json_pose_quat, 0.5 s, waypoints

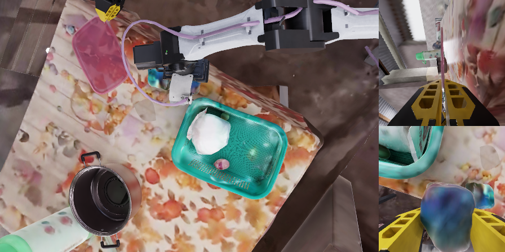R -353 186 -153, -36 8 -93, -43 87 24, 63. L -332 493 -127, -100 -7 -7, 7 -1 -100, 2. Camera -211 -134 696, -28 27 -92, 47 -80 -38
{"right": {"position": [-0.353, 0.186, -0.153], "rotation": [0.168, 0.241, -0.952, -0.084], "gripper": 0.063}, "left": {"position": [-0.332, 0.493, -0.127], "rotation": [0.461, -0.501, -0.532, 0.504], "gripper": 0.002}}

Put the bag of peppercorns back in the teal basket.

{"right": {"position": [-0.353, 0.155, -0.069], "rotation": [0.157, 0.089, -0.978, -0.104], "gripper": 0.052}, "left": {"position": [-0.333, 0.494, -0.128], "rotation": [0.464, -0.500, -0.530, 0.504], "gripper": 0.000}}
